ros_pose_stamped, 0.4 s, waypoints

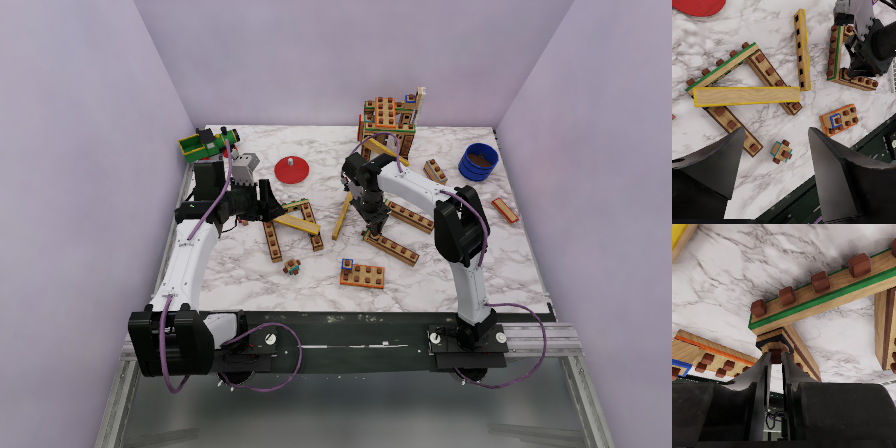R 305 -71 64, 0 -1 -100, 53 -85 1, 12. L 297 216 199, 59 -55 -58, -37 -83 41, 66. Camera -161 69 939, 48 -3 -87, -1 -100 2
right_pose: {position: {x: 0.3054, y: -0.0714, z: 0.0642}, orientation: {x: 0.961, y: 0.277, z: 0.000, w: 0.005}}
right_gripper: {position: 0.0125}
left_pose: {position: {x: 0.2966, y: 0.2160, z: 0.1987}, orientation: {x: 0.885, y: -0.096, z: 0.365, w: 0.274}}
left_gripper: {position: 0.0658}

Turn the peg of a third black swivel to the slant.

right_pose: {position: {x: 0.3088, y: -0.0716, z: 0.0602}, orientation: {x: 0.965, y: 0.261, z: -0.003, w: 0.000}}
right_gripper: {position: 0.0000}
left_pose: {position: {x: 0.2967, y: 0.2161, z: 0.1986}, orientation: {x: 0.885, y: -0.095, z: 0.364, w: 0.273}}
left_gripper: {position: 0.0650}
